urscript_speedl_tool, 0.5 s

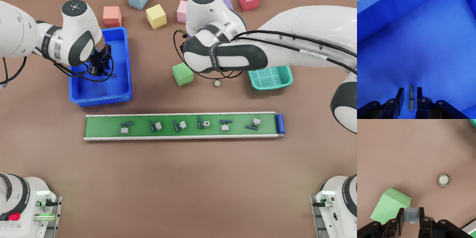R 49 928 531, -2 100 -1, 81 1 -59, 24. L -300 1003 566, 0 100 0, 36 0 93, 22. Camera 1038, -2 94 34, 100 2 0

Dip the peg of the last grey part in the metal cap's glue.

speedl(in_tool([-0.021, -0.023, 0.053, -0.01, 0.00, 0.12]), a=5) # right
rq_move(255) # right
speedl(in_tool([0.000, 0.000, 0.000, 0.00, 0.00, 0.00]), a=5) # left
rq_move(191) # left
